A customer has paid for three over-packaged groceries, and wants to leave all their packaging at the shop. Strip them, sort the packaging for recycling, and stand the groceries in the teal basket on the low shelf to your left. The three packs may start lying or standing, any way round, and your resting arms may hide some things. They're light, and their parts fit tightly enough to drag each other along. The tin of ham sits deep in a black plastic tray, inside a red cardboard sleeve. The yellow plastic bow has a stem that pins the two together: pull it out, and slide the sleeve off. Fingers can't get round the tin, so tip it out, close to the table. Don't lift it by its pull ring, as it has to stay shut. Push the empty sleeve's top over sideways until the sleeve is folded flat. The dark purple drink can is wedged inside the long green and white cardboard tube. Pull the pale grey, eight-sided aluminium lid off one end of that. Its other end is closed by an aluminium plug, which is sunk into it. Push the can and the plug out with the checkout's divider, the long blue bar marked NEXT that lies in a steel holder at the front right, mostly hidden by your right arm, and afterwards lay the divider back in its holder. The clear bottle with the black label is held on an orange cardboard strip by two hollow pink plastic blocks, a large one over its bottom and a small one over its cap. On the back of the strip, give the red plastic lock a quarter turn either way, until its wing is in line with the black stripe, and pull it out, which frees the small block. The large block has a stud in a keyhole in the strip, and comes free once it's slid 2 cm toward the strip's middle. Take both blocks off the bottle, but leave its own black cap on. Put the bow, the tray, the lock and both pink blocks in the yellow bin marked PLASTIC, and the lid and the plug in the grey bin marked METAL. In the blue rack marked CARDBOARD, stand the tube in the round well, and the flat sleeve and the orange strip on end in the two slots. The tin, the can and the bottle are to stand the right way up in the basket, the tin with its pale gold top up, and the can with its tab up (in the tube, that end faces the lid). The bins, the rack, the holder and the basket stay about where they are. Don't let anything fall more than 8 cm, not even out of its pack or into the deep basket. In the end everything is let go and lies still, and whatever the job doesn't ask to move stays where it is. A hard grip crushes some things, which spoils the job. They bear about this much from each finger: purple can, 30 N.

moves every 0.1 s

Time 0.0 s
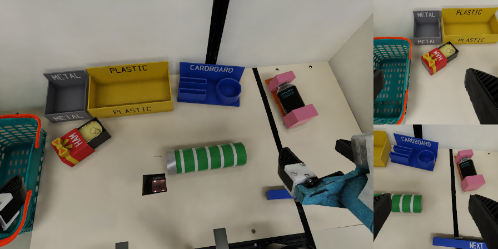C565 R562592288491565576599496514093 L419592270493565575600501509092

R501503514498499498500
R503506528496499496500
R508513550494497493500
R512516567493496492500
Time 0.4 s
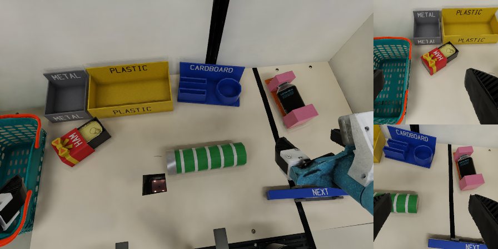C565 R563596297494571570598493516093 L419592270493565575600501509092

R519523574493496492500
R524529575493496493500
R530536571493497494500
R535540567493497495500
